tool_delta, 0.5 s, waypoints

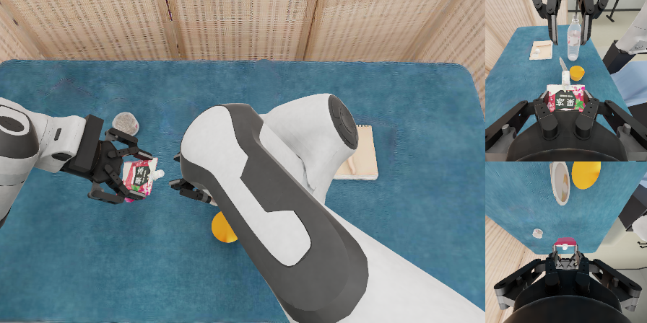R -110 595 218, -70 71 8, -11 0 -99, 41. L -198 671 233, 71 71 -8, -10 0 -99, 70. Camera 858, 0 93 37, 100 0 0

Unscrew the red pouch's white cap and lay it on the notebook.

R499498553496499499501 L502502499500500500460
